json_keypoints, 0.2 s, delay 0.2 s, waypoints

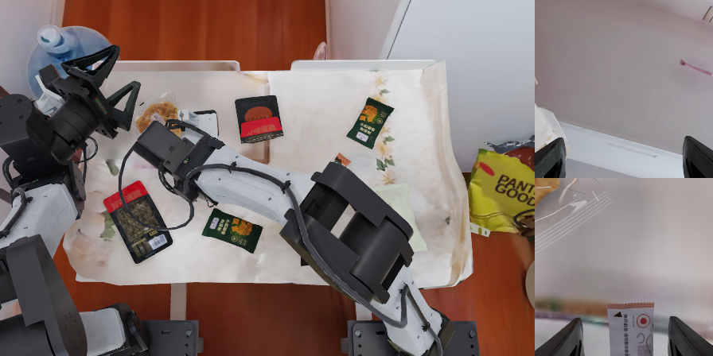R 307 117 15, 41 4 -91, 12 -99 1, 52. L 397 231 196, 85 -52 -12, 23 16 96, 74. Camera 1 1 864, 32 1 -95, 0 -100 -1
{"right": {"points": [257.2, 111.6, 123.7, 302.3, 152.6, 14.2, 311.1, 80.9, 14.8]}, "left": {"points": [295.6, 293.4, 210.4, 408.0, 238.4, 241.5, 386.2, 223.5, 151.0]}}

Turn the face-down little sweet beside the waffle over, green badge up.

{"right": {"points": [258.3, 110.3, 122.1, 303.0, 148.2, 12.2, 311.1, 81.9, 13.0]}, "left": {"points": [296.2, 294.1, 211.0, 408.2, 238.4, 242.1, 386.2, 223.6, 151.5]}}
